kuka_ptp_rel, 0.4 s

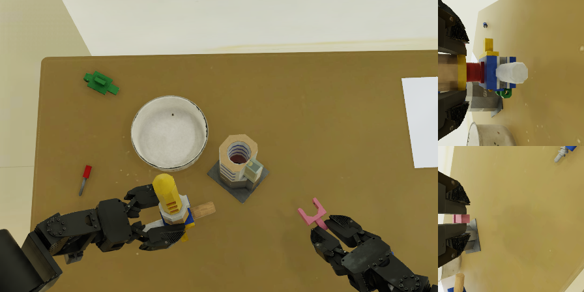R joints -26 -88 89 -133 121 3 29, 263 -231 107, 58 33 -74, -47 88 2, 12. L joints -36 61 -81 -106 -139 0 20, 320 52 105, 16 -84 -51, 96 25 -10, 48. Camera 154 -16 1156, 27 -3 -96, -10 -100 0

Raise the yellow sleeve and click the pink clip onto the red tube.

R: PTP_REL {A1 -5.70, A2 1.63, A3 -5.11, A4 -3.80, A5 -4.08, A6 -14.00, A7 -6.15}
R: GRIP(0.0)
L: PTP_REL {A1 -4.23, A2 -2.62, A3 0.41, A4 5.67, A5 0.42, A6 0.89, A7 13.18}
L: GRIP(4.1)
